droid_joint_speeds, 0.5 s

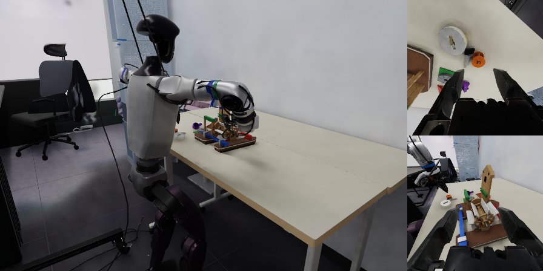R joints -68 -79 107 -2 83 -46 39, 281 -91 149, 31 94 -14, 95 -32 -1, 67. L joints -11 98 -19 -43 24 -14 -69, 182 216 73, 19 9 -98, -44 90 0, 52. Camera -405 -848 424, 55 76 -33, 81 -59 0

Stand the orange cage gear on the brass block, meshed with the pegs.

[0.00, 0.00, 0.00, 0.00, 0.00, 0.00, 0.00, 0.17, -0.11, -0.42, -0.27, 0.19, 0.33, 0.05, -0.14, 0.38]
